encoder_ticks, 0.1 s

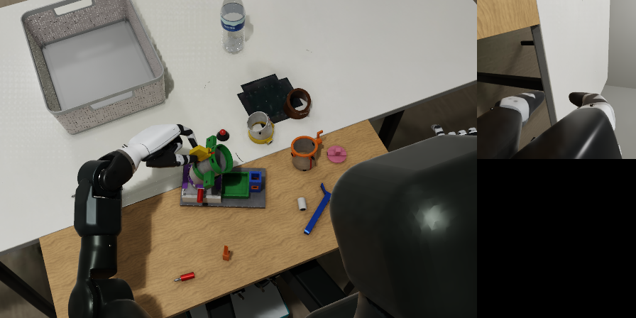R joints 7 -27 -22 -17 -75 -2 12, 392 -464 106, 87 -8 -49, 48 -14 87, 26, tips -21 52 217, -14 94 211, -21 60 145, -42 70 137, -64 81 133. L joints -55 29 -24 29 5 -14 -50, 511 66 171, -38 -81 -45, 90 -43 2, 9, tips 25 102 182, 18 135 180, 26 99 132, 45 106 120, 66 117 112. Camera -4 184 1107, 44 -18 -88, -38 -93 0
2126,1736,1796,1852,1198,2025,2179,26,-21,52,217,-14,94,211,-21,60,145,-42,70,137,-64,81,133,1424,2376,1780,2375,2101,1885,1481,9,25,102,182,18,135,180,26,99,132,45,106,120,66,117,112

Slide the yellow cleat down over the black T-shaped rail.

2126,1736,1796,1852,1198,2025,2179,35,-21,52,217,-14,93,210,-21,60,145,-42,70,137,-64,81,133,1425,2376,1780,2390,2103,1869,1485,0,25,101,183,18,135,181,26,99,132,45,106,120,66,117,112
